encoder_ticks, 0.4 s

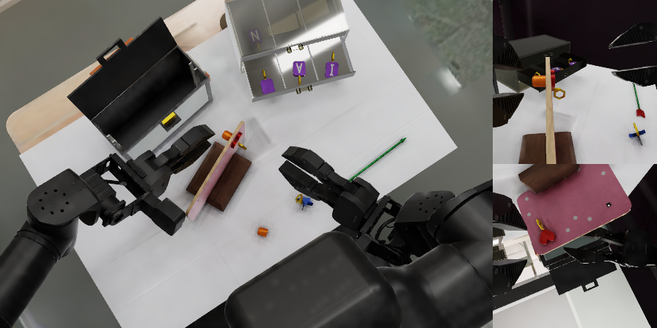R joints 19 -64 62 -127 28 30 -45, 268 -151 164, 91 36 -22, 34 -32 89, 39. L joints -69 43 -104 -90 -26 -21 -2, 394 -42 146, 16 -85 -50, -22 46 -86, 30. Camera 145 22 1338, 14 -9 -99, -54 -84 0
2265,1320,2755,598,2363,2384,1530,39,1268,2540,859,1021,1756,1810,2022,30

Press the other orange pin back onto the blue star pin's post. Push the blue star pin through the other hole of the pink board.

2233,1309,2797,699,2535,2375,1506,40,1268,2540,859,1021,1756,1810,2022,30
